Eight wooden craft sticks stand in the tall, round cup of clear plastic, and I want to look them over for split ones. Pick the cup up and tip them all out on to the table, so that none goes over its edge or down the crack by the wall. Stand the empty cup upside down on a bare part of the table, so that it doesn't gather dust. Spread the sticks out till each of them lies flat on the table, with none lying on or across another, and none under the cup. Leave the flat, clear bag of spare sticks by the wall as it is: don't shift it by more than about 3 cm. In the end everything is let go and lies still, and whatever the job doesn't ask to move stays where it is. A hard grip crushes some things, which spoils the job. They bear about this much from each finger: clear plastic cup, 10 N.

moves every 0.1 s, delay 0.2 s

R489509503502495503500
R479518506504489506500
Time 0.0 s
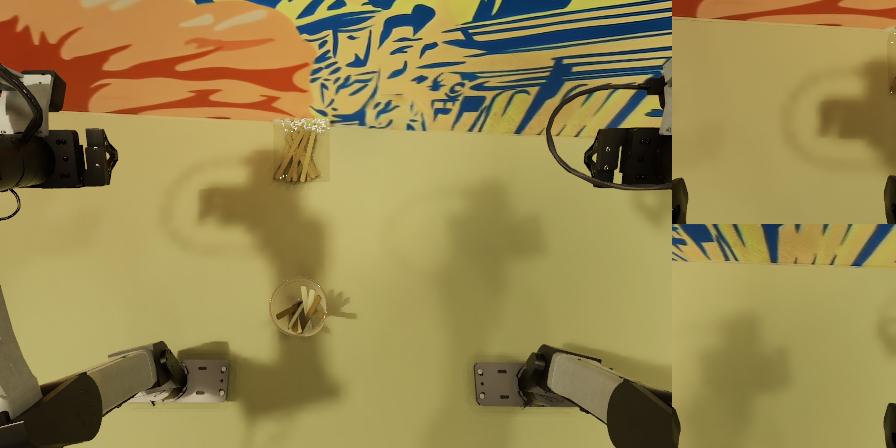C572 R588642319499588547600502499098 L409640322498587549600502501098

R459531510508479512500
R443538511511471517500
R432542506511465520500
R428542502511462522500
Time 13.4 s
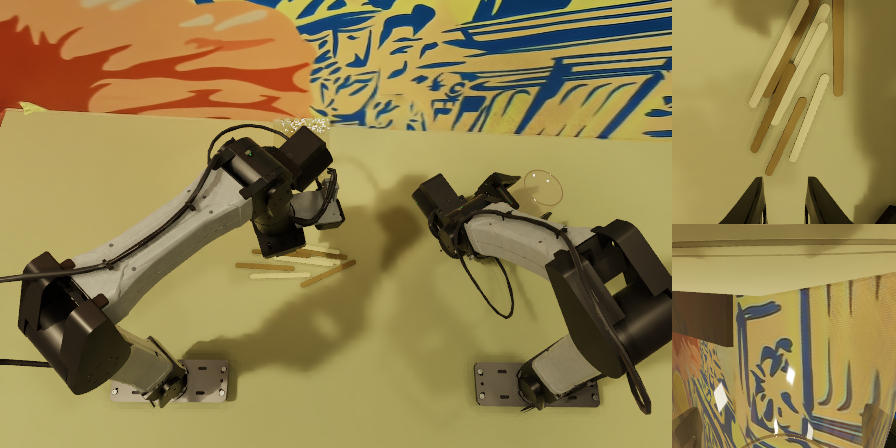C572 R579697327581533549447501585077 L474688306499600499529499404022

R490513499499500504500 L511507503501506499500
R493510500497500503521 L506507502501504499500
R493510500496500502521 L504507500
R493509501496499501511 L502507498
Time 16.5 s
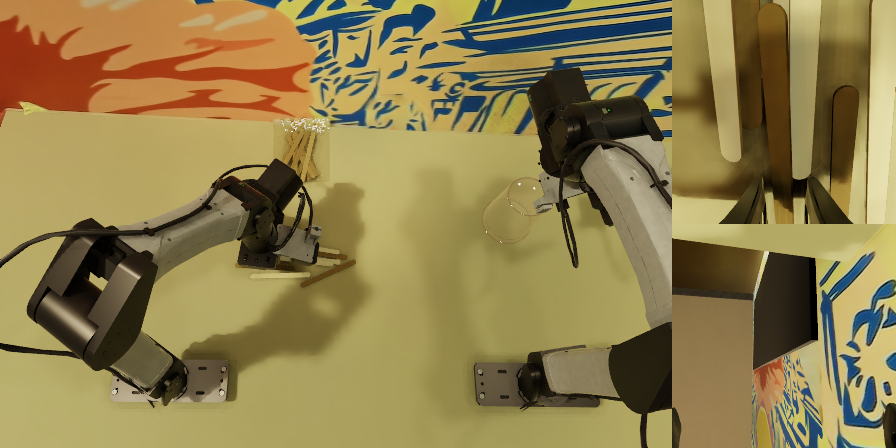C572 R603659321579560513484501599097 L461719308500600499487499401022

R502500498 L494503502
R502499499 L494503502
R503499499 L494503502
R502499499 L494503502
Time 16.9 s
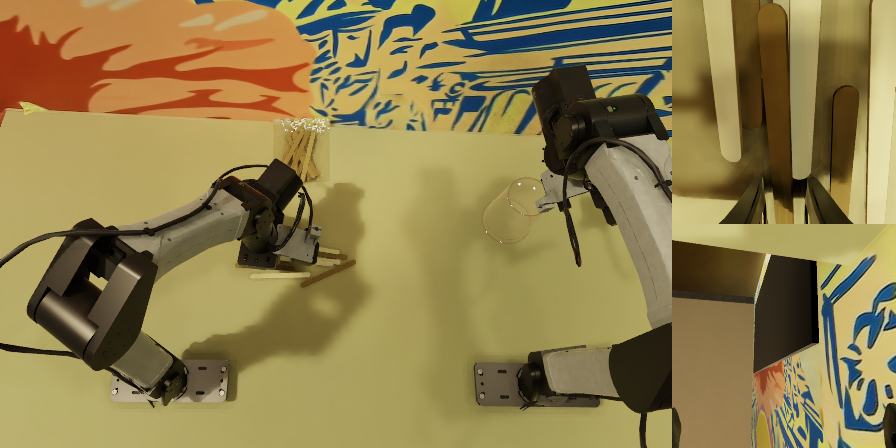C572 R603659321578561512483501599097 L461719308500600499487499401022

L494503502
L494503502
L494503502
L494503502
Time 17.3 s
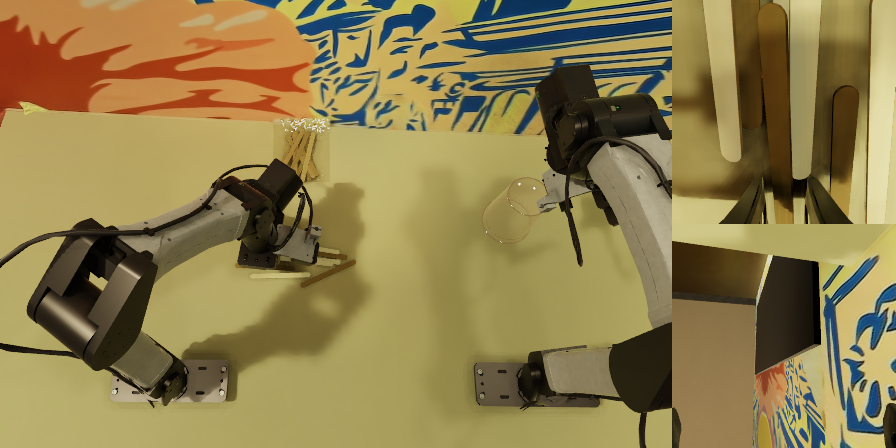C572 R604659321578562512484502599097 L461719308500600499487499401022

L494503502
L494503502
L494504502500498501486
L494504502500498501486
L493503500499498501495
L493503500
L496496504
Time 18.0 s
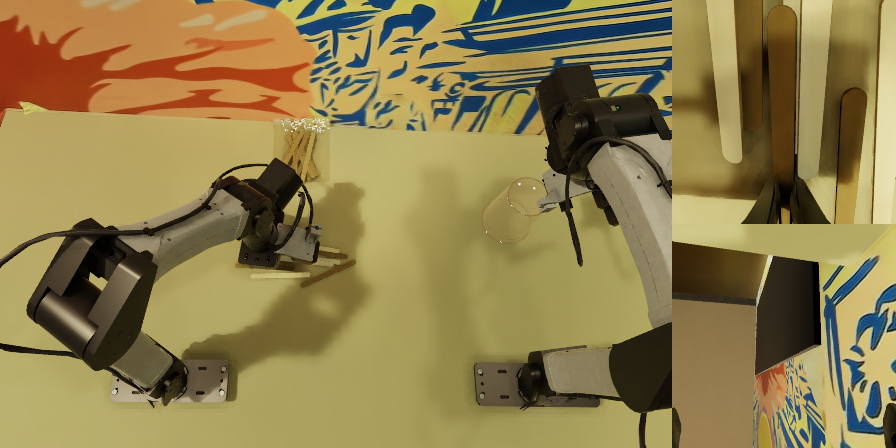C572 R604659321578562511484502599097 L462719309500600500488500401008

L499489507501498500500
L503477513503498500500
L509466519504499499500
L525468538506499497500
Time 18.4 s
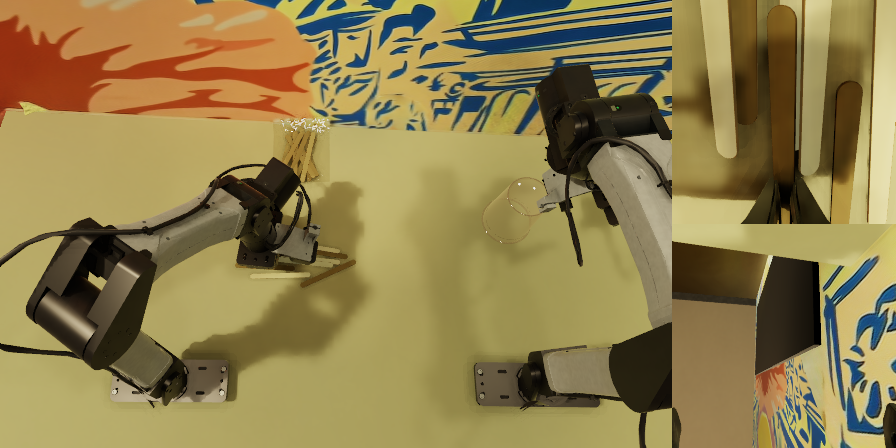C572 R604659321578562511484502599097 L460718308499600497488497401008

L537476553507499497500
L535495548505499498500
L527508535503499499500
L512511516501498500500
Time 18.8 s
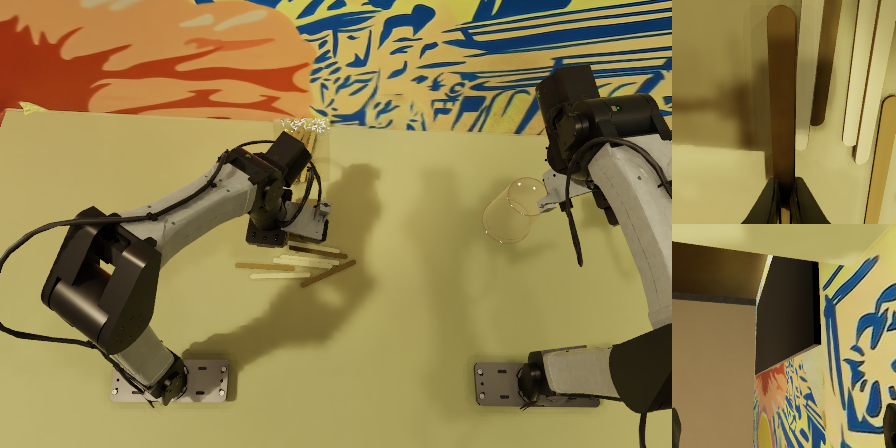C572 R604659321578562512484501599097 L467712318501600499488499401008

L505510506501498501500
L504501504502499500513
L503498503502499500513
L505492505503499500507
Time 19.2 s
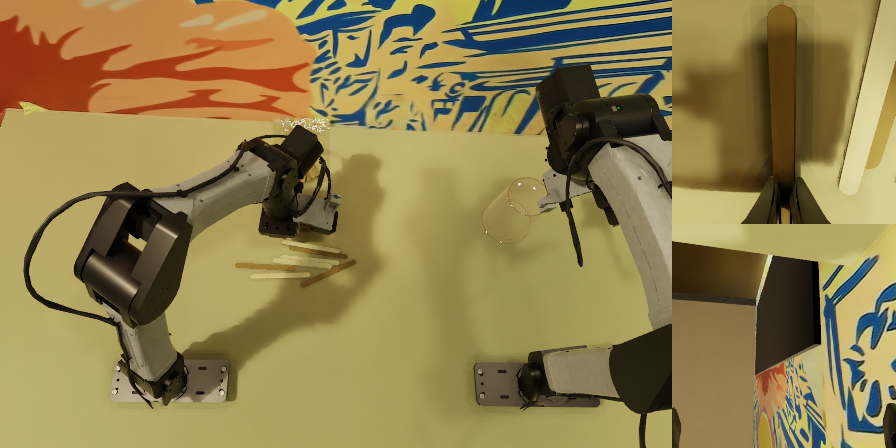C572 R604659321578562512484501599097 L469718322499600497489497401011

L507486509504499499500
L508477510504499499500
L509468511505499498500
L518459505506500497500
